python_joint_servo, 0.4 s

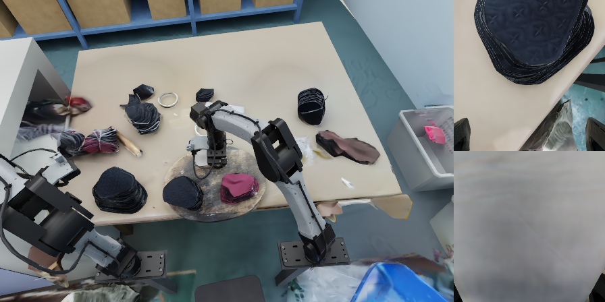R joints 38 133 111 -67 0 -50, 354 0 31, 1 0 -100, 100 -3 0, 82. L joints 55 88 74 -82 23 107, 189 439 152, 26 -31 -92, -77 -64 0, 84. Camera -162 -13 861, 54 -2 -84, -7 -100 -2
right.servo_j([0.670, 2.322, 1.934, -1.176, 0.004, -0.871])
right.gripper.move(0.082)
left.servo_j([0.968, 1.544, 1.292, -1.436, 0.398, 1.872])
left.gripper.move(0.084)

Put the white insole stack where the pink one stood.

right.servo_j([0.667, 2.314, 1.994, -1.256, 0.000, -0.874])
right.gripper.move(0.078)
left.gripper.move(0.083)
